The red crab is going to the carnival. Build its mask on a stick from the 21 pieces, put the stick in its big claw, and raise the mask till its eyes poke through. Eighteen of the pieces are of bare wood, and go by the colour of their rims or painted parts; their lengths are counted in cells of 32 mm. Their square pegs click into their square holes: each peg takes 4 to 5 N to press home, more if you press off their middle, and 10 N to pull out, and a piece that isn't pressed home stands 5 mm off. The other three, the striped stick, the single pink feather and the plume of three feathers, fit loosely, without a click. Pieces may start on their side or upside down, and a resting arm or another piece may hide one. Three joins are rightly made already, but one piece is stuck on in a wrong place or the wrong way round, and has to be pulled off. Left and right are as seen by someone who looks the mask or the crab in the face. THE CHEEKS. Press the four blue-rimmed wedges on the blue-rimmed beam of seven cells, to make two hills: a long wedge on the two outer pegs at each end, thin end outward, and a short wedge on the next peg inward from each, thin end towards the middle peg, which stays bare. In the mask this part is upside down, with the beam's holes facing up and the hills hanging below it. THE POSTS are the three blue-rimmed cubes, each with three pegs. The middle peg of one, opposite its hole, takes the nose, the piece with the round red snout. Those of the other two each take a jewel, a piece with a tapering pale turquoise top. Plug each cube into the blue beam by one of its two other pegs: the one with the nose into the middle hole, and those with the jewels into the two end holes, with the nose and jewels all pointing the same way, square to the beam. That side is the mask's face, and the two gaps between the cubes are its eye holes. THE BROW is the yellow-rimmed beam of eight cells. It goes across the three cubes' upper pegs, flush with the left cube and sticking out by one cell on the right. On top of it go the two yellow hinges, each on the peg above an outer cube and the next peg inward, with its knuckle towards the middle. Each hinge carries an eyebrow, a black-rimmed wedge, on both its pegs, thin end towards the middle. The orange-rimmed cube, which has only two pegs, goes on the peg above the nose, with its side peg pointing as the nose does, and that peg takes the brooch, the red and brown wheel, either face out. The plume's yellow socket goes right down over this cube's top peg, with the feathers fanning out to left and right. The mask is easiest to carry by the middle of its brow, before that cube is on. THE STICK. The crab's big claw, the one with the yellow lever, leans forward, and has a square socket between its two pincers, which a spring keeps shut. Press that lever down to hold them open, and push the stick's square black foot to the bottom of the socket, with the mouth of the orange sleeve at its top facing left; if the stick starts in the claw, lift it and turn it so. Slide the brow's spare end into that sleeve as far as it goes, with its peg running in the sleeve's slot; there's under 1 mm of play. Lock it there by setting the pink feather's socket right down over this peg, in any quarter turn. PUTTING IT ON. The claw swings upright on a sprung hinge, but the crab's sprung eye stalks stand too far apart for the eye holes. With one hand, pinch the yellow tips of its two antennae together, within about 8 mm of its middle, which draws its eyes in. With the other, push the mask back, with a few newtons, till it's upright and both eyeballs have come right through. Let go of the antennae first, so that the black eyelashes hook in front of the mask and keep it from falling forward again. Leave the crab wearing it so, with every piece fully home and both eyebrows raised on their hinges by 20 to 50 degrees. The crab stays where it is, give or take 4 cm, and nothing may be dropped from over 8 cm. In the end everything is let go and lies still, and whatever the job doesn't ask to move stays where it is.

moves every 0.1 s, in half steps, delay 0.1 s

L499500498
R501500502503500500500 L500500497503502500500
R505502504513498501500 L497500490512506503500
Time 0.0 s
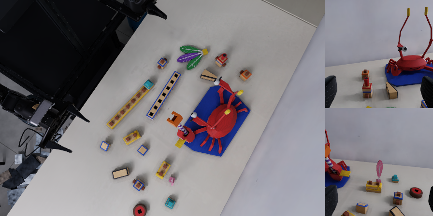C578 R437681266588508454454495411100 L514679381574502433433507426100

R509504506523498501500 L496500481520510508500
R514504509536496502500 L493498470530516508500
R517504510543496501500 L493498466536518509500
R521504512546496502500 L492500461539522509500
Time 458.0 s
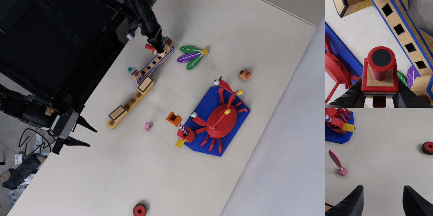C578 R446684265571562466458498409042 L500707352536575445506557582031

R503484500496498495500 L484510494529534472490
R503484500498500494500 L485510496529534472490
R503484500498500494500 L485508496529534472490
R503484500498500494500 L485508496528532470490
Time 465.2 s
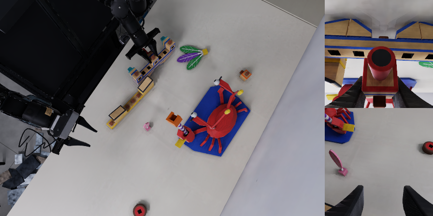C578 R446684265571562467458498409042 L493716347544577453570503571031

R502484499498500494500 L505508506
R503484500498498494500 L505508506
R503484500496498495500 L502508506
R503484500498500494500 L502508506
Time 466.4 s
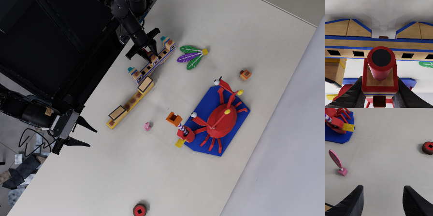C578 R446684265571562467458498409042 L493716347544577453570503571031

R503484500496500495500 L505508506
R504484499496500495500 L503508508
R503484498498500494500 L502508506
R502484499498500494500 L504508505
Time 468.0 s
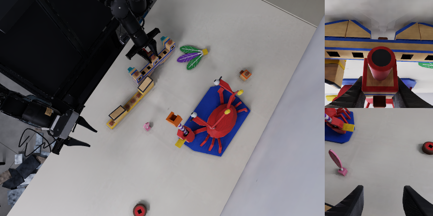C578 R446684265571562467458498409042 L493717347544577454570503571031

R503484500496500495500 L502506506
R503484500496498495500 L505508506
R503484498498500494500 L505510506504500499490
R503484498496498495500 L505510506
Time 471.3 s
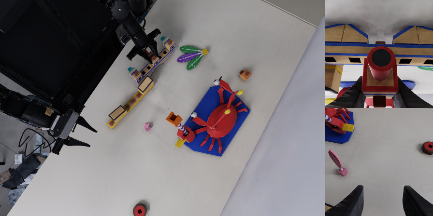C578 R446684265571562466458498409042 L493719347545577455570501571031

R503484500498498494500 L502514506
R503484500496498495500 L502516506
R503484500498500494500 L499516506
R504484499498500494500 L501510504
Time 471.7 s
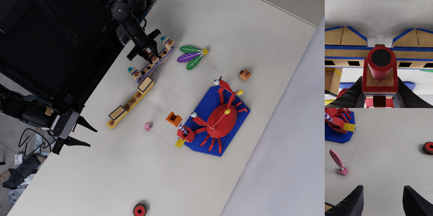C578 R446684265571562467459498409042 L494720347545577455570501571031

R503484498498500494500 L501508504
R503484500498500494500 L501506504
R503484500498500494500 L501506504
R503484500498500494500 L501506504
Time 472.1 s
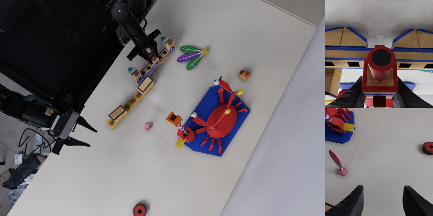C578 R446684265571562467459498409042 L494720347545577455570501571031

R504484499496500495500 L501506504
R503484500496500495500 L501506504
R502484499498500494500 L501506504
R503484498498500494500 L501506504
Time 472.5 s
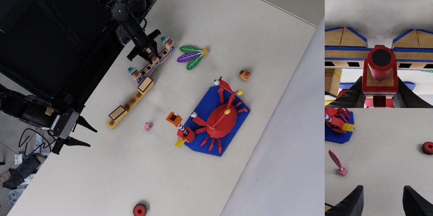C578 R446684265571562466458498409042 L494720347545577455570501571031

R503484500498498494500 L501506504
R503484500498498494500 L501506504
R503484500498500494500 L501506504
R503484500498500494500 L501504504
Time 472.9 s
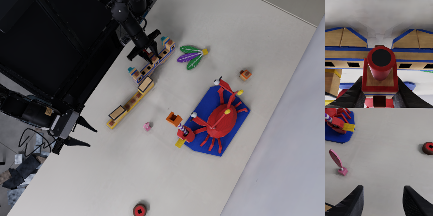C578 R446684265571562467459498409042 L494720347545577455570501571031

R503484500498500494500 L501504504
R503484498498500494500 L501504504
R504484499498500494500 L501504504
R503484500498498494500 L500502503
R503484500498500494500 L500500500
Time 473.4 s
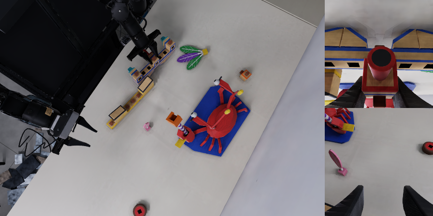C578 R446684265571562466459498409042 L494720347545577455570501571031

R503484500496498495500 L500500500500500500514
R503484500498500494500 L500500500500500500512
R503484500498500494500 L500500500498498501510
R503484500498500494500
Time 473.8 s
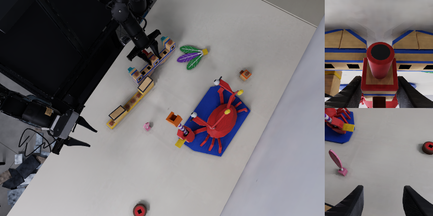C578 R446684265571562467458498409042 L493720347545577455571500571042

R504484499496500495500
R503484498496500495500 L502496499
R502484499498500494500 L502496499
R503484500498498494500 L500494500
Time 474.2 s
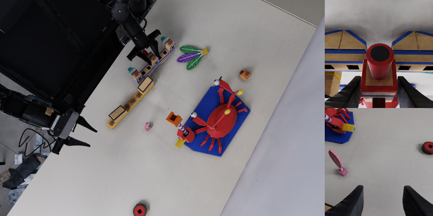C578 R446684265571562466458498409042 L493721348545577455571500571042

R503484500498498494500 L494486505
R503484500498500494500 L490478510
R504484499498500494500 L483462514
R503484498498500494500 L477448516496496501500
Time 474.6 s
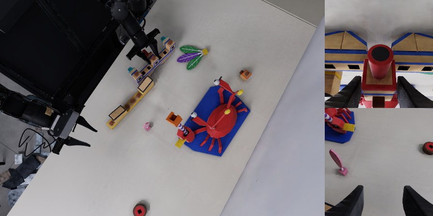C578 R446684265571562467458498409042 L492719349544578456570501571042

R502484499498500494500 L479444505493486507500
R503484500496498495500 L481444494489478513500
R503484500498500494500 L486448481487470517500
R503484500498500494500 L487452472484466519500
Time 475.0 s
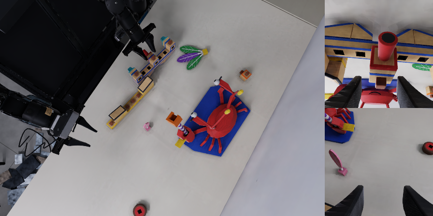C578 R446684265571562467459498409042 L489712349545579457562507578042

R503484500498500494500 L489454468482462523500
R503484500498500494500 L492458469483460524500
R504484499498500494500 L494462467484458526500
R504484499498500494500 L494464467487458527500
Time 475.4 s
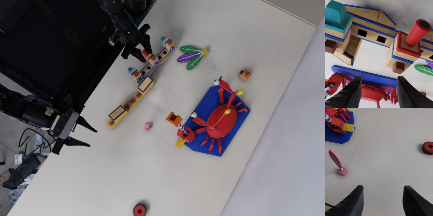C578 R446684265571562467458498409042 L487706343542581459544522587042

R502484499496500495500 L491466467487458527509
R502484499496498495500 L489466468488458528509
R504484499498498494500 L488468467488458528500
R503484500496498495500 L487470465489458530500
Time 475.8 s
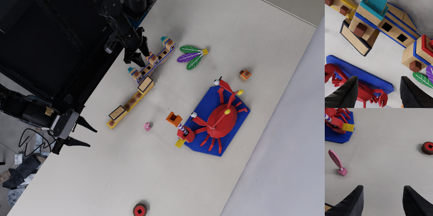C578 R446684265571562466459498409042 L485702338539584462522531592050

R503484500498500494500 L483478463491458529500
R503484500498500494500 L482482461494458529500
R504484499498500494500 L480492458497458530500
R503484500498500494500 L478498456499458530500
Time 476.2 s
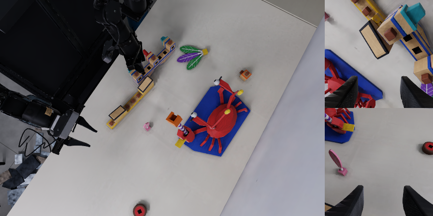C578 R446684265571562467459498409042 L482699331533589468493536593051

R503484500498500494500 L476510453502458530500
R503484500498500494500 L475516451505458531500
R503484498498500494500 L475526451507458530500
R503484498496500495500 L474532450509460530500
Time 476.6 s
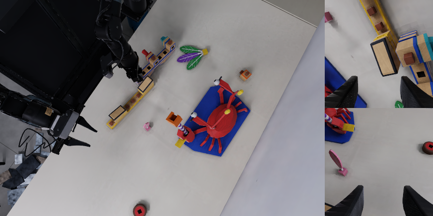C578 R446684265571562467458498409042 L480703323526593476470532590051

R503484500496498495500 L472540451511460529500
R503484500498500494500 L472544451513460528500
R503484500498500494500 L475548454513460528500
R503484500498500494500 L476544460511464526500
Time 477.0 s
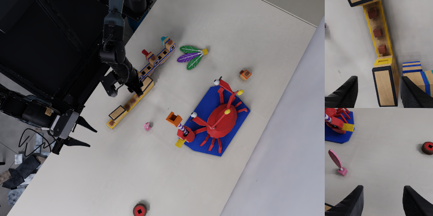C578 R446684265571562466458498409042 L476713314514598489444517581051

R503484500498500494500 L479532468510472520500
R503484500498498494500 L482524476506478515500
R503484500498498494500 L485518479504482512500
R503484500496498495500 L487514482503486510500
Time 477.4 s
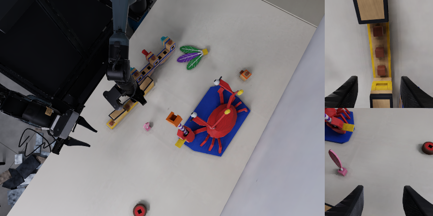C578 R446684265571562467459498409042 L474720310507600496432507573051

R504484499498500494500 L488510484503488510500
R503484500498500494500 L491506487503490508500
R503484498498500494500 L493498490502492506500
R503484498498500494500 L494498492501494504500
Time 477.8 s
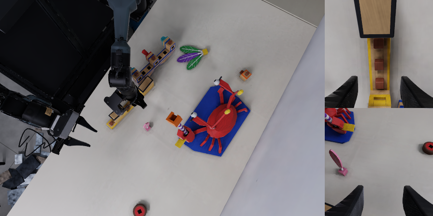C578 R446684265571562467459498409042 L473724308503600499429503570051

R503484500498500494500 L493500493499494506500
R503484500498500494500 L493502493499494506500
R503484500498500494500 L494500492498494504500
R504484499498500494500 L494496492
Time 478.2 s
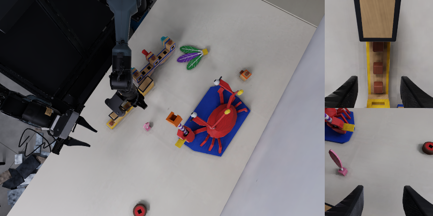C578 R446684265571562467459498409042 L472726308502600500427501569051

R503484500498500494500 L496492491
R503484500498500494500 L496490491
R504484499496500495500 L496488491
R503484498496500495500 L496488491
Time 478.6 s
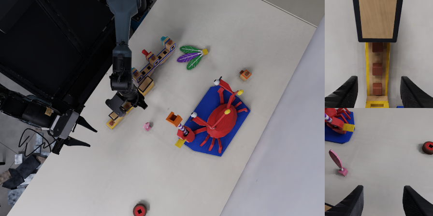C578 R446684265571562467458498409042 L472727308502600501427500568051

R502484499498500494500 L496488491
R503484500498498494500 L497488492
R503484500496498495500 L497490492
R503484500498500494500 L497490492
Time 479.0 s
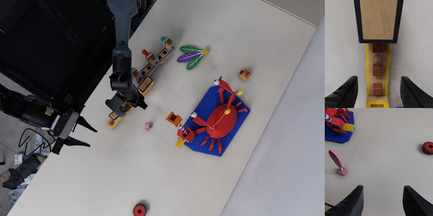C578 R446684265571562467459498409042 L472726308501600501427500568051

R504484499498500494500 L496490495
R503484498498500494500 L496490495
R502484499498500494500 L496490495
R503484500498498494500 L498490494
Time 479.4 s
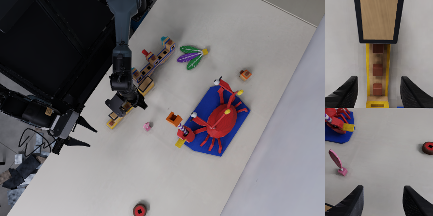C578 R446684265571562466459498409042 L472726308501600501426500568051

R503484500498500494500 L498490494
R503484500498500494500 L498490494
R503484500498500494500 L498490494
R504484499496500495500 L498490494
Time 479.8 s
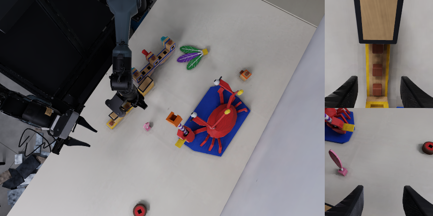C578 R446684265571562467458498409042 L472726308501600501426500568051

R503484500496498495500 L498490494
R502484499498500494500 L498490494
R503484500498498494500 L498492497
R503484500498500494500 L499494498
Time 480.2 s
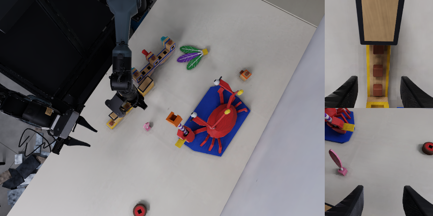C578 R446684265571562467459498409042 L472726307501600500426500567051

R503484500498500494500 L499494498
R504484499498500494500 L499494498
R503484498498500494500 L499494498
R502484499498500494500 L500494497
